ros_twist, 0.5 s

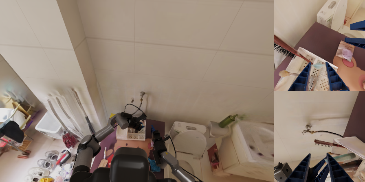R 474 -173 204, 95 26 -17, -17 -2 -98, 37. L 510 -94 168, 32 -62 -72, -89 -46 -1, 32. Camera -69 -50 1229, 68 2 -73, 6 -100 3

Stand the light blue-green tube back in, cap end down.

right_twist: {linear: {x: 0.000, y: 0.000, z: 0.000}, angular: {x: 0.00, y: 0.00, z: 0.00}}
right_gripper: {position: 0.037}
left_twist: {linear: {x: -0.003, y: 0.003, z: -0.090}, angular: {x: 0.00, y: -0.02, z: 0.00}}
left_gripper: {position: 0.020}
